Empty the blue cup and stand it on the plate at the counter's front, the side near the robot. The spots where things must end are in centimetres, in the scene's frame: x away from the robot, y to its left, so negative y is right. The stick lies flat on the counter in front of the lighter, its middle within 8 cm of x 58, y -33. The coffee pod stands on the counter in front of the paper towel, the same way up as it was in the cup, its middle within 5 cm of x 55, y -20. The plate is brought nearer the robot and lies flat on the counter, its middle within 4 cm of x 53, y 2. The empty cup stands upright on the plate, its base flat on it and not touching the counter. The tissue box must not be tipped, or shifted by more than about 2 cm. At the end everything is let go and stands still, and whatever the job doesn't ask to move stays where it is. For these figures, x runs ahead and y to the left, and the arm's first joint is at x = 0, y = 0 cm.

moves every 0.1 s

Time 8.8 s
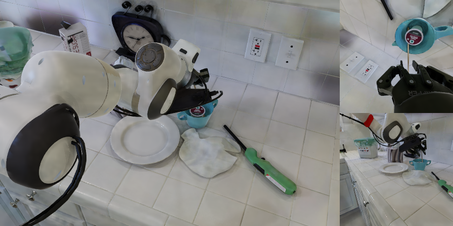C546 R518680456535574558409541502040e442593329

hold
hold
hold
R499500500499500501460
R499500500499500501460
R499501499499500501463
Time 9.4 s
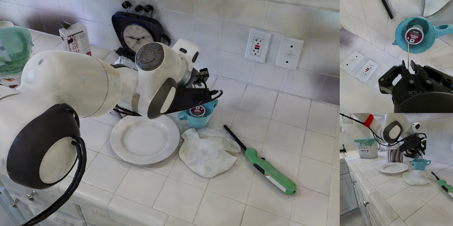C546 R518680456535574558409541502023e442593329

R499501499499500501473
R500502499499500501483
R500501498499500500493
R500501498
R500501498
R500501498
R500501498
R500501498
R500501498
R500501498
R501495500
R502488502
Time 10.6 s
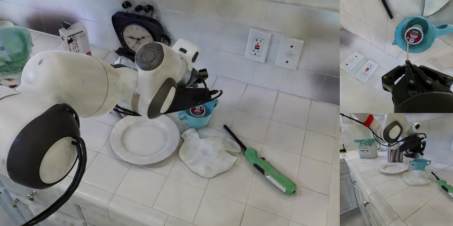C546 R518680456535574558409541502005e442593329

R504477503
R505468504
R504456501
R503448498
R501450495
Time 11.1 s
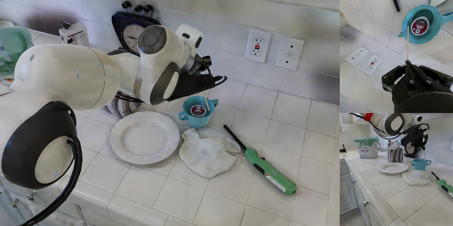C546 R520668459535573558409542502005e442591328

R500456494
R499472493
R498486494
R498495495
R498498495
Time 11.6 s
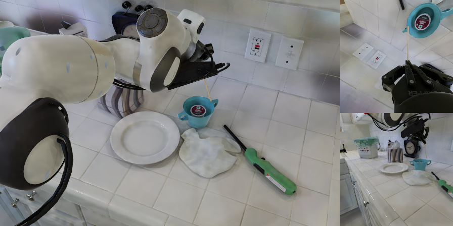C546 R521660458535574558409541502005e440588325

R498498495
R498498496
R498498496
R498498496
R498498496
R498498496
R498498496
R498497496
R497497497
R497498497
R497499498
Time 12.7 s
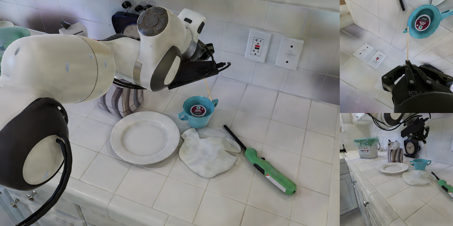C546 R521659458535574557409541502005e440587325

R497500498
R497500498
R497500498
R497500498
R497500498
R497500498
R498500498
R499500498
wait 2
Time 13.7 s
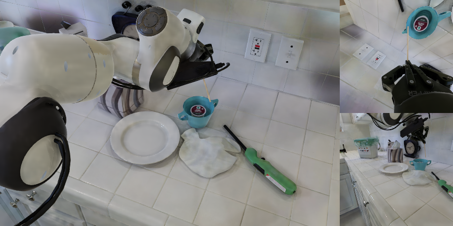C546 R520659457535574557409541502005e440586324

hold
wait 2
R505500489498501502496
R509500478497502504496
R513500465495503506496
R515499456493503507496
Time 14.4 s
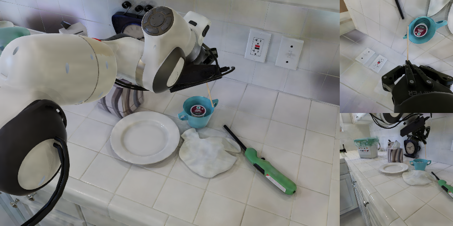C546 R524660451534578553408538503005e441584322

R514499453493503508496
R507498464495502507496
R506501465495502507496
R505505464494503508496
R508507460493503509496
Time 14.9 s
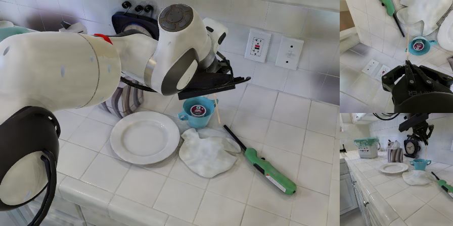C546 R529660435529585544405531504005e442580315

R507505469495502507496
R509507469495503507496
R509510467494504508496
R510514463493504509496
R509510472495504507496
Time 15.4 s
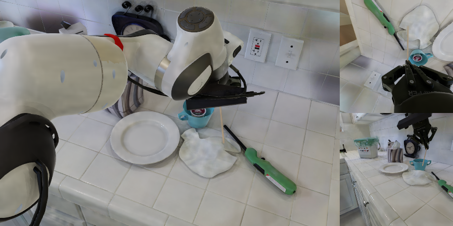C546 R534664421524591533403523507005e443578312

R510511471495504507496
R510513470494504508496
R512516466492505509496
R511512475495504507496
R513512476494505507496
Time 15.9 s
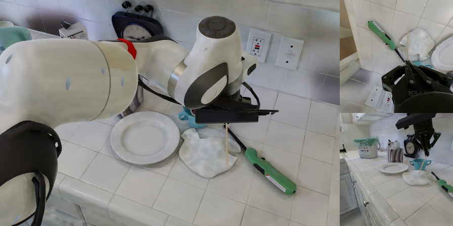C546 R537670406517596521402515510005e445578310

R514514476493505507496
R517517473492506508496
R517514482494506506496
R520518483493506506496
R521521481492507506496
